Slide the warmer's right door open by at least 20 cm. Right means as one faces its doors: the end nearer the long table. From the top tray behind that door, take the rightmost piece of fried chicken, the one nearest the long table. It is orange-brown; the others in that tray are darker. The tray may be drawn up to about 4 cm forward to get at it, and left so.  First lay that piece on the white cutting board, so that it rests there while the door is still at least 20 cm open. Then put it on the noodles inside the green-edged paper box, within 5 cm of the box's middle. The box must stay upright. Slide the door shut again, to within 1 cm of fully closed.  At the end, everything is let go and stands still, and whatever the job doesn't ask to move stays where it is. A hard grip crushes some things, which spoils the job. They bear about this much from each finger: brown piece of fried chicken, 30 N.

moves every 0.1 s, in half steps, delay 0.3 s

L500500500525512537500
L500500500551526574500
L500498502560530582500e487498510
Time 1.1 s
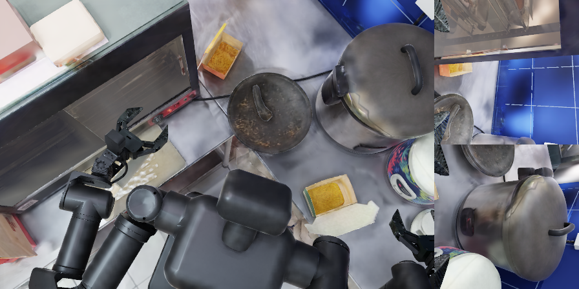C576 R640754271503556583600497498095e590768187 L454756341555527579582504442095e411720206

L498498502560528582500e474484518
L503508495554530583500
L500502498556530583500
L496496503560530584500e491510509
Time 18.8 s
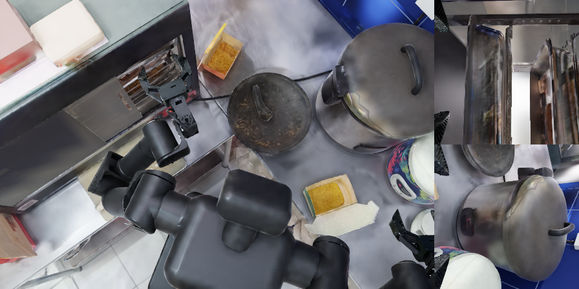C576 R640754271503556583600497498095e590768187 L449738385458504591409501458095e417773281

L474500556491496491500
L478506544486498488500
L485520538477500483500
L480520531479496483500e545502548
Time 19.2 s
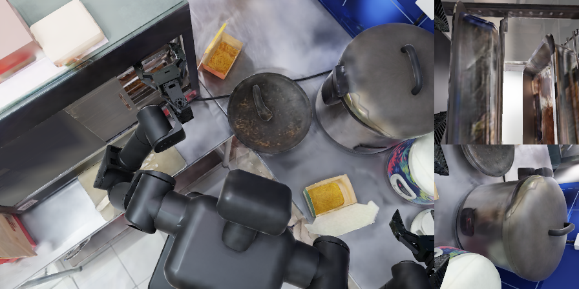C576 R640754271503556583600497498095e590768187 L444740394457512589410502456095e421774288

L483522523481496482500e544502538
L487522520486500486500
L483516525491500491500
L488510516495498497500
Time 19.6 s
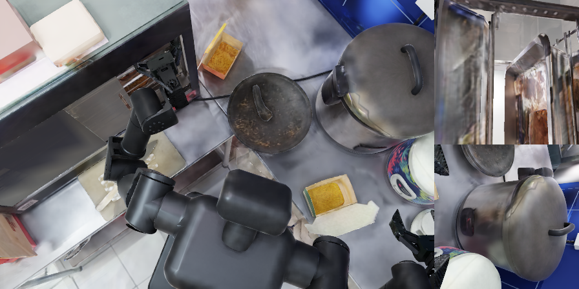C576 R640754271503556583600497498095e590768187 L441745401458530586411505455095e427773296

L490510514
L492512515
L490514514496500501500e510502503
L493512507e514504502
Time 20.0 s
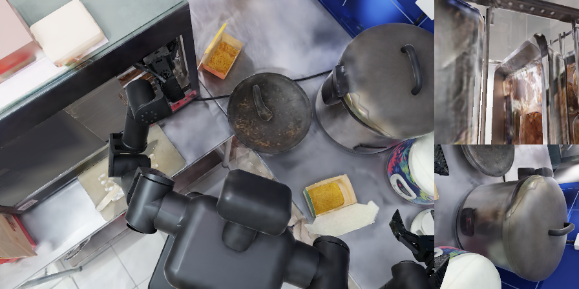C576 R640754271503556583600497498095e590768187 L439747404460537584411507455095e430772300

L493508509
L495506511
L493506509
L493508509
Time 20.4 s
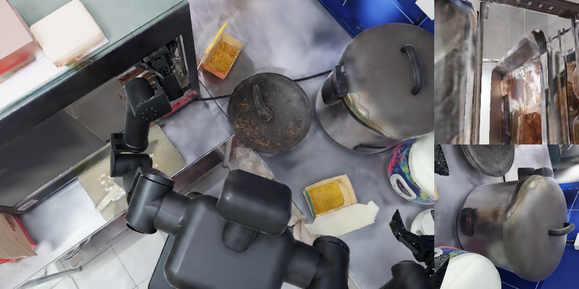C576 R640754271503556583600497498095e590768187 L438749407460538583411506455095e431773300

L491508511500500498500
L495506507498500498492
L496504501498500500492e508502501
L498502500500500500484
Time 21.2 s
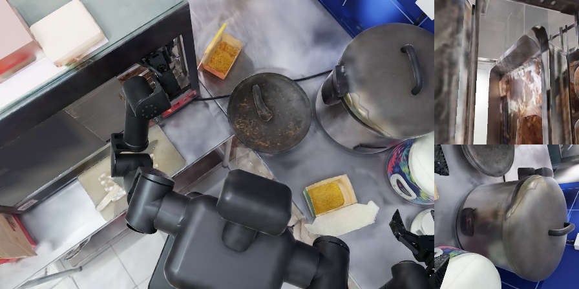C576 R640754271503556583600497498095e590768187 L436751409460538583411507455084e431773300

L500502500500500500484
L500502500500500500492
L500500500500500500492
L500500500500500500492
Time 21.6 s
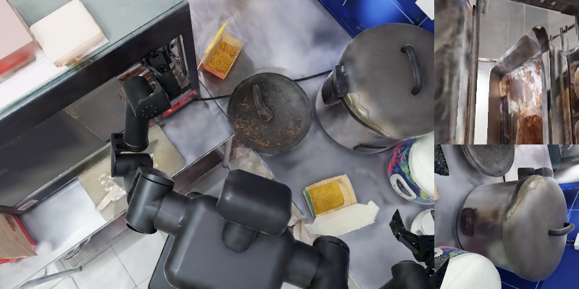C576 R640754271503556583600497498095e590768187 L436751409460538583411507455074e432773300

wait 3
L507474491509500507490
L514448482520500515490
L521436477525502519490
L521440475525502519490
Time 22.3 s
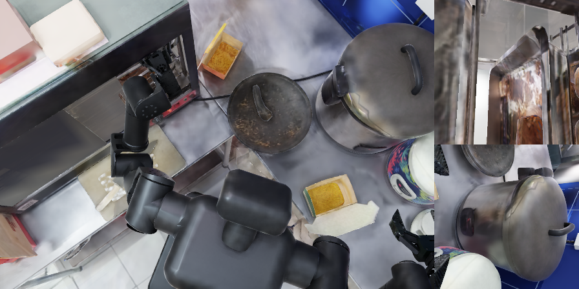C576 R640754271503556583600497498095e590768187 L436750409460537584411507455074e431773300

L525450464523502517490
L531460451520502515490
L534476441514502510490
L533490435507502507490
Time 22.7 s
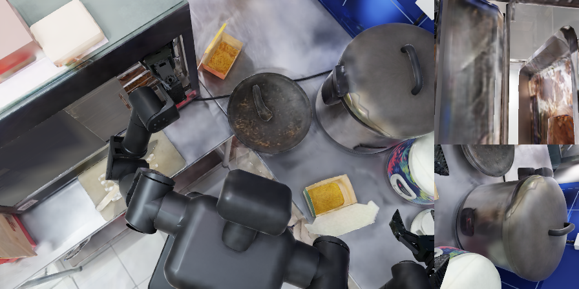C576 R640754271503556583600497498095e590768187 L439738404456517588411503455074e428774296

L530492437507500505490
L532496439505502503490
L538502438504502501490
L537502436505502503490
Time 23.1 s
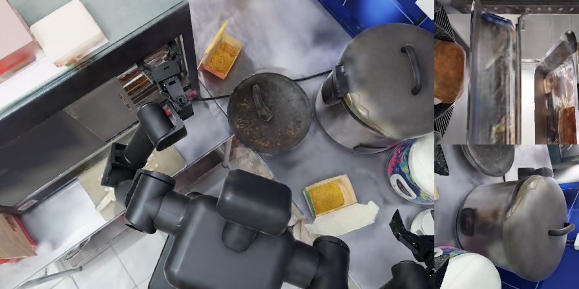C576 R640754271503556583600497498095e590768187 L445733392455506589411501455074e425775289

L527504460
L529506462e517514475
L535510451504500501490e522518469
L547516443
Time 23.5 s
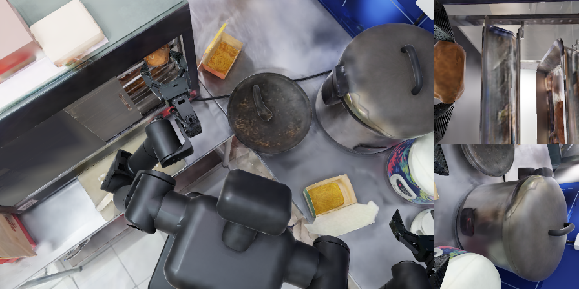C576 R640754271503556583600497498095e590768187 L451734380456502590410500456074e426777283

L535544463
L520564481
L514580488
L509552493e494500454
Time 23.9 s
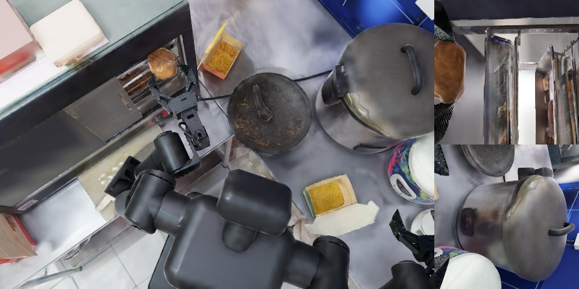C576 R640754271503556583600497498095e590768187 L457736371455500589411501455074e427779277

L507550491496500503490e506504455
L502562484498496498490
L506580483494498499490
L505552489
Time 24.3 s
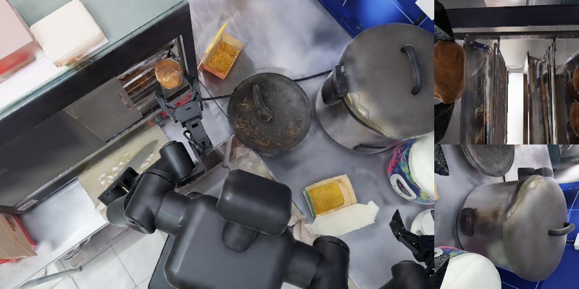C576 R640754271503556583600497498095e590768187 L459747369456500590410501456074e423778268

L502546486494496497490
L499554478493492493490
L498570472491490491490
L499546480493494495490
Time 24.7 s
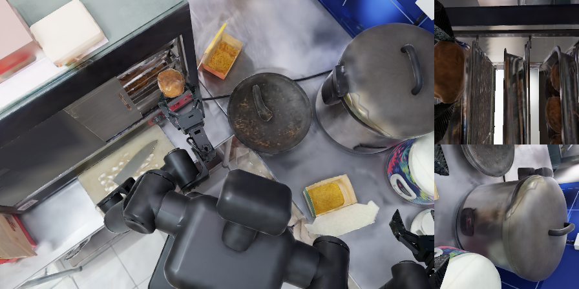C576 R640754271503556583600497498095e590768187 L460759366454503589411501454074e422778261

L499546480494494497490
L496556474493490493490
L498572470489490491490
L499544482493494495490
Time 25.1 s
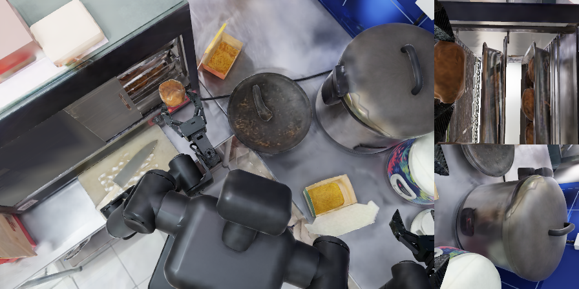C576 R640754271503556583600497498095e590768187 L459770362449510585414503449074e425779256

L497542480495494497490
L496554472495490493490
L497570466491490493490
L499542480493494495490
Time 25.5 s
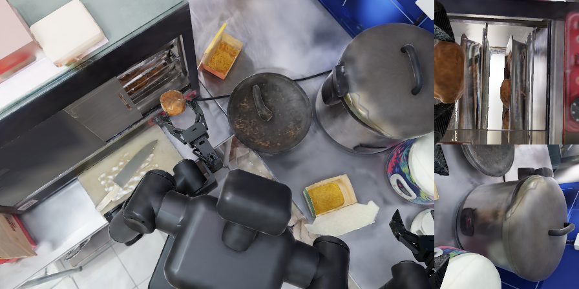C576 R640754271503556583600497498095e590768187 L459781357445516582418504443074e428779251

L497540476494492497490
L496552468495490495490
L497566462493490495490
L496542474495494497490
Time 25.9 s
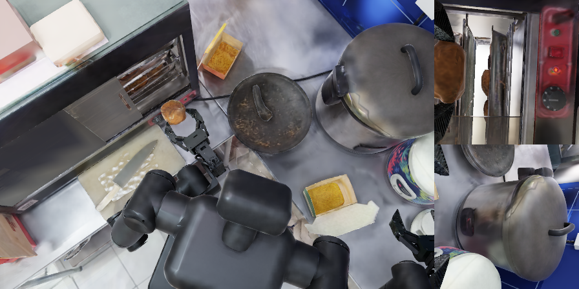C576 R640754271503556583600497498095e590768187 L458792352441523577422505438074e430779247

L496538474497492496490
L495548464497488496490e507500495
L496562456495488497490e507500493
L499538476498494498490
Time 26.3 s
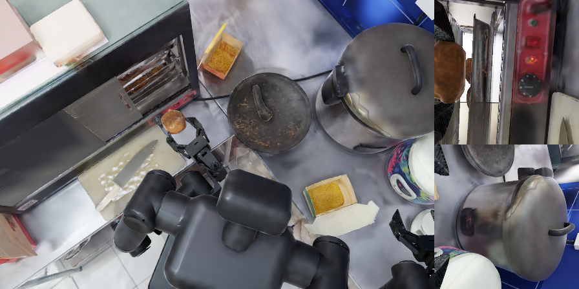C576 R640754271503556583600497498095e590768187 L457802346437527572426506433074e433779243

L496536474498494498490
L495546462499490496490
L496560454495488497490
L498540472497492496490
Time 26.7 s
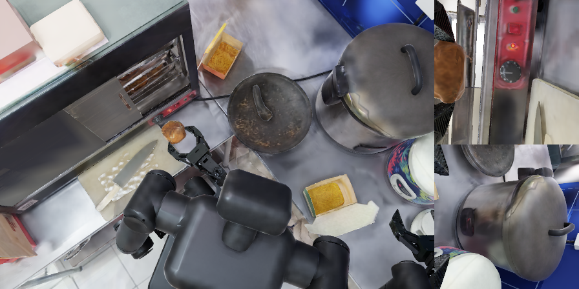C576 R640754271503556583600497498095e590768187 L456811339432530567431506428074e435779241

L496536472497492496490
L493548463497490496490e512502500
L492558455495488497490e516504500
L498538474498494498490
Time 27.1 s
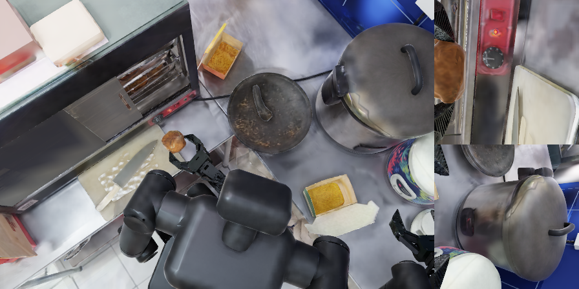C576 R640754271503556583600497498095e590768187 L455821332429533562437507423074e439779239

L501538478500494498490
L498550470499490496490
L495554466497490496490
L495534480498494498490
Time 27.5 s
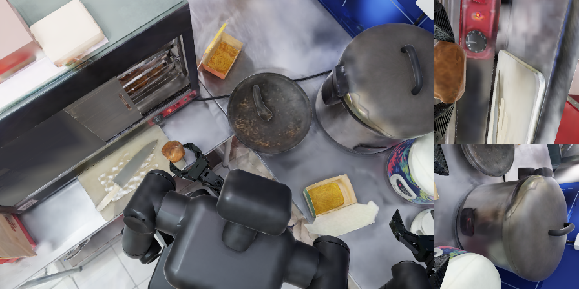C576 R640754271503556583600497498095e590768187 L454830324426536556442507419074e442780238

L497530494
L500532502
L500530502e508510525
L500524502e504510526
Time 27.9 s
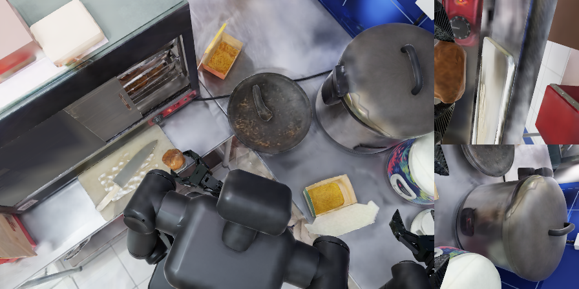C576 R640754271503556583600497498095e590768187 L454839318424539552446507416074e446780238

L501518506
L501514504
L500512502
L500512502
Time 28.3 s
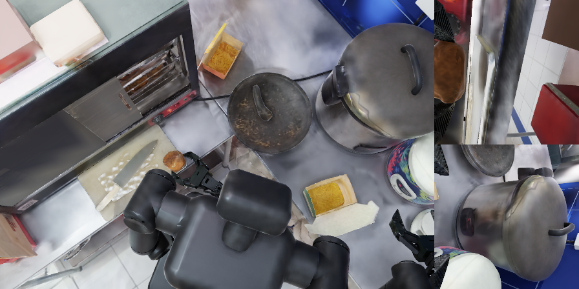C576 R640754271503556583600497498095e590768187 L453845318423539551447506416074e448782241

L501512504
L503512504
L501508504
L501504504
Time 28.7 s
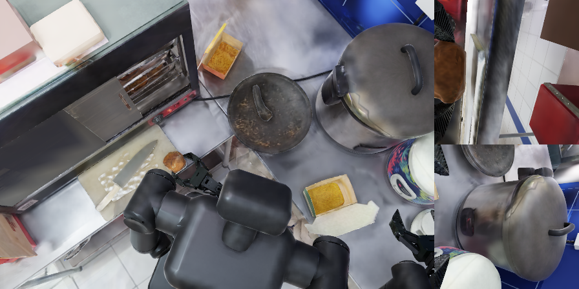C576 R640754271503556583600497498095e590768187 L453848318423538552446506416074e449782242

L501500504e498504512
Le498504512
L499500504
L499500504
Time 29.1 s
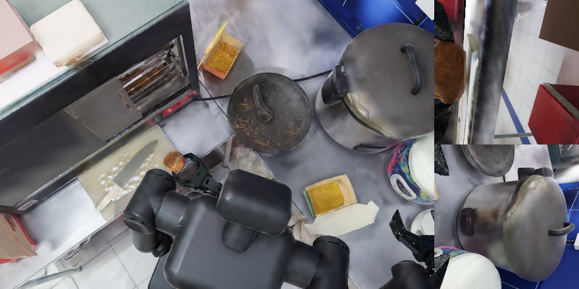C576 R640754271503556583600497498095e590768187 L453850318423539551447506416074e450783243

hold
hold
hold
hold
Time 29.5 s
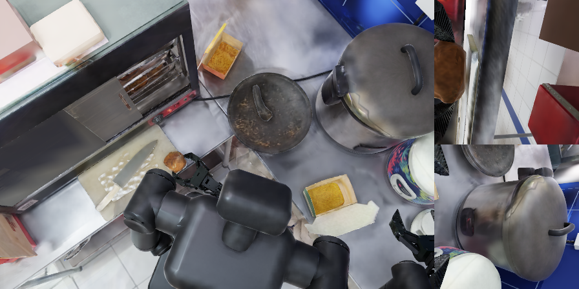C576 R640754271503556583600497498095e590768187 L454850318424539552446507416074e449783244

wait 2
L500500500500498500520
L500500500500498500520
L502500500500500500516
L500500498500500500507
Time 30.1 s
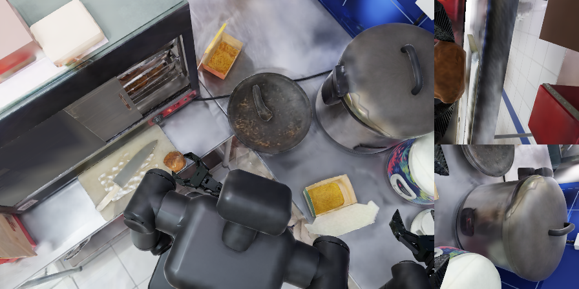C576 R640754271503556583600497498095e590768187 L453850318423538551447507416075e449783244

L500500500
hold
hold
hold
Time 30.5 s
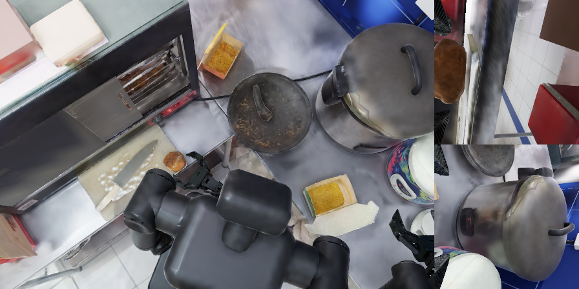C576 R640754271503556583600497498095e590768187 L453850318423538551447507415094e449783244

L511476492
L522452485
L509432495500506500491
L489424508501514504491
L473414520501520508480
L467410525499522508484e422462463
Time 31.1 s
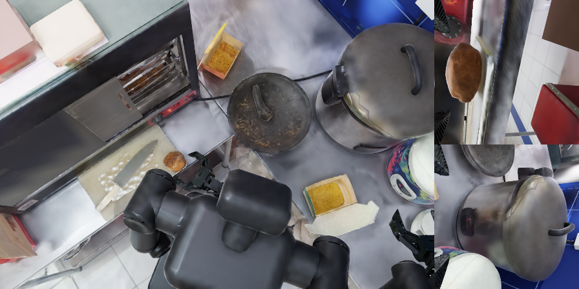C576 R640754271503556583600497498095e590768187 L456843317423538552446506416093e447782242

L464408529501524508476e424456460
L457408524501522508483
L456406528501520508479
L460406532505520507486e432446477
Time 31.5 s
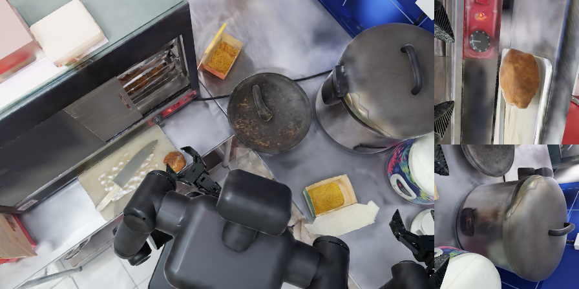C576 R640754271503556583600497498095e590768187 L451825323430534563434504425073e432776237

L460408534509520509484e446446473
L454412529507516509490
L457410536509516509487
L459408538511516509491
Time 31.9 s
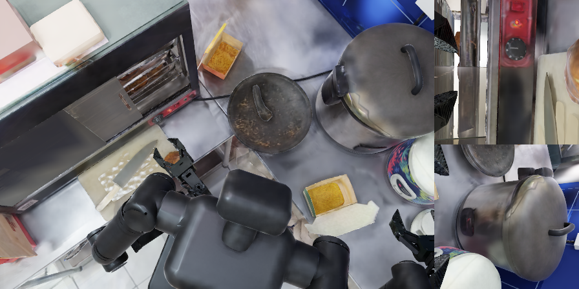C576 R640754271503556583600497498095e590768187 L444806330439528574423502436050e417766234

L459410538511516509488e444436502
L461410538511516509492e449430499
L456410534511514509488
L459408538512516510491
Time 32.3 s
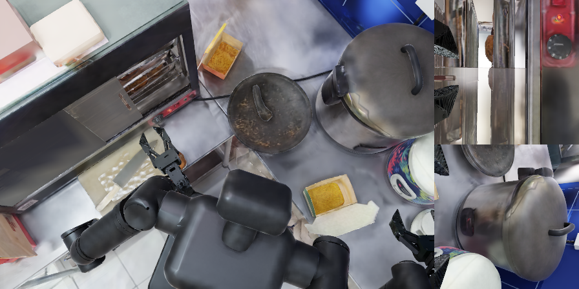C576 R640754271503556583600497498095e590768187 L435787337447519583416501446036e403754235

L475446522507510507494
L492484503
hold
hold
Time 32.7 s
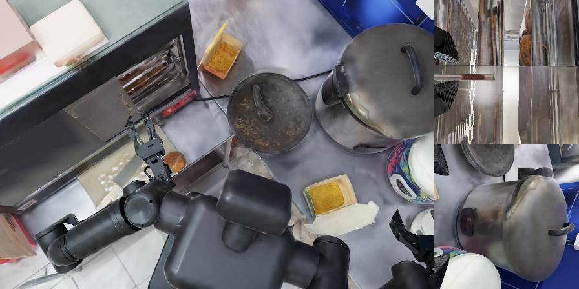C576 R640754271503556583600497498095e590768187 L427770345455509589411501455024e394740236

hold
R500502502e500500500
R499506508500498500500e501502504
R497510519500496502500e501504508
R496516529503494504500e502508512
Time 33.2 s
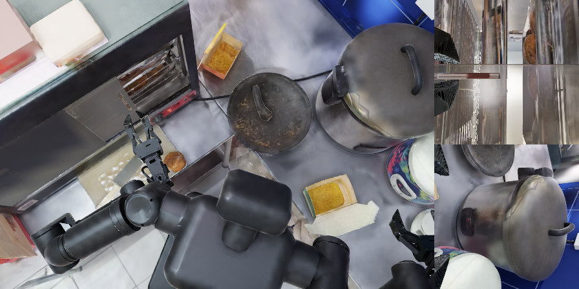C576 R640754271503556583600497498095e590768187 L427769345456508589410500456023e393738236

R491520540503492504500e500510516
R487526550503490504500e501512520
R482530561505488503500e501514524
R476532570505486505500e500516528
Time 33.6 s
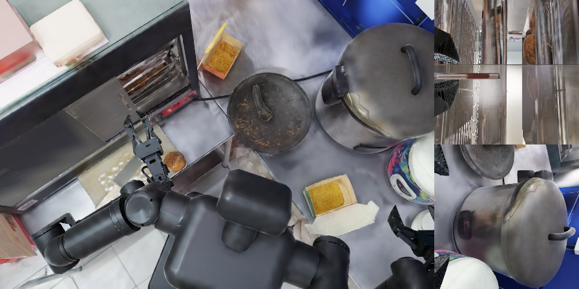C576 R639756275499556583600498502095e590769189 L427769345456508589410500456023e393738236

R468534577505484507500e500516532
R460536588507482507500e501516536
R451536596509482507500e499518538
R438536602509480507500e498518541
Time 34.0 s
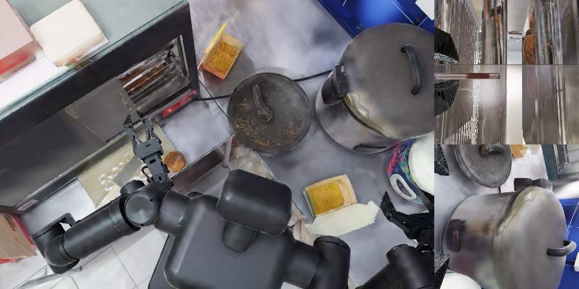C576 R635762288491554584599501511095e591772194 L427769345456508589410500456023e393738236

R426534607509478507500e500516544
R413532613509478509500e501516548
R399528615509478509500e499516551
R385524615511476509500e497514551
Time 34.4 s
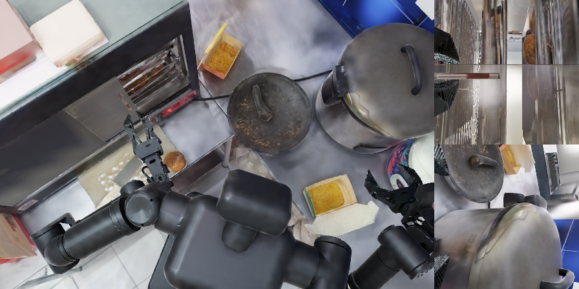C576 R625770308478548585597503524095e591775202 L427769345456508589410500456023e393738236

R370522611511476509500e495514551
R359520607511476509500e493512553
R346514598511474509500e493510553
R335512590511476507500e493508553
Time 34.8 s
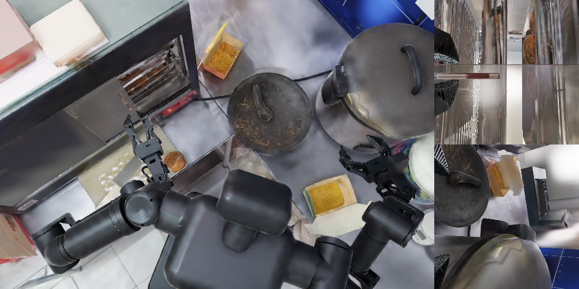C576 R604776331462540583592506539095e591778211 L427769345456508589410500456023e393738236

R325510579509476507500e491506554
R317510564507474509500e491504554
R313510551507476507500e491502552
R311514535507478507500e491502548
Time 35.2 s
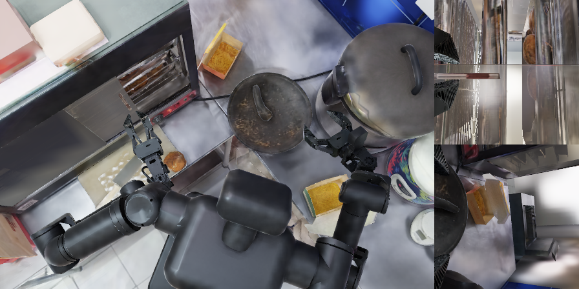C576 R573779351447532579584507554095e589780222 L427769345456508589410500456023e393738236

R311516519505478505500e488500546
R314524502503480504500e490498546
R321524489503480504500e490496546
R329534474500480502500e492496544
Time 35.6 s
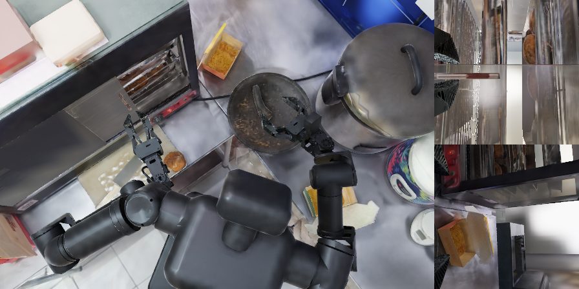C576 R535782360434525571574508566095e587780232 L427769345456508589410500456023e393738236

R341540462498482500500e492494542
R352548450497484496500e491494540
R367554444497486494500e493494535
R382560436497486494500e495492533
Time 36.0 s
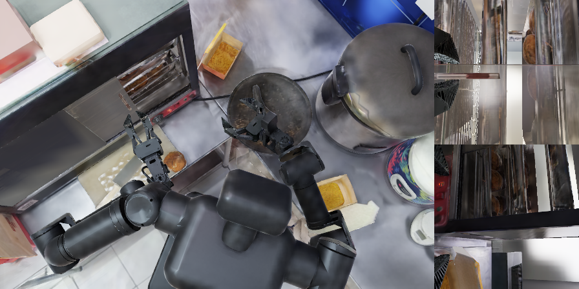C576 R500788357425522563565509575095e586779240 L427769345456508589410500456023e393738236

R399568431495488493500e496492531
R415574429495490491500e496492529
R429572429497490490500e498492527
R444576429496492488500e497492525
